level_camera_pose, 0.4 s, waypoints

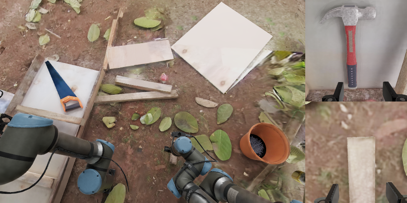R 139 1090 100, 0 100 0, 99 0 -13, 69. L -769 927 198, 44 90 -7, 22 -3 98, 59. Camera 1135, 0 93 38, 100 0 0
R535773275500600500599500487069 L308732300544590493522497598059

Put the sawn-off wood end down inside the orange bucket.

R535779275500600500599500487068 L308732299544590493522497598059
